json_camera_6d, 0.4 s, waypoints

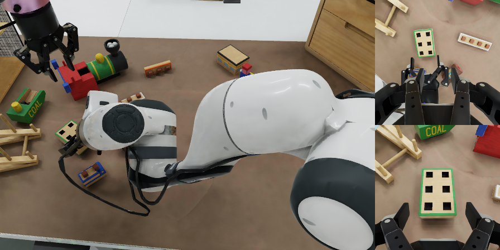R -292 30 797, -54 11 84, 60 -64 47, 85. L -294 -125 683, 3 62 79, 67 -60 44, 45. Camera 703, -4 -61 -79
{"right": {"position": [-0.292, 0.030, 0.797], "rotation": [-0.589, -0.757, -0.281, 0.602, -0.644, 0.472], "gripper": 0.085}, "left": {"position": [-0.294, -0.125, 0.683], "rotation": [-0.742, -0.512, 0.432, 0.670, -0.599, 0.439], "gripper": 0.045}}

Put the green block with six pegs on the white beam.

{"right": {"position": [-0.288, 0.055, 0.827], "rotation": [-0.589, -0.758, -0.280, 0.603, -0.643, 0.472], "gripper": 0.085}, "left": {"position": [-0.294, -0.125, 0.684], "rotation": [-0.742, -0.512, 0.432, 0.669, -0.599, 0.440], "gripper": 0.045}}
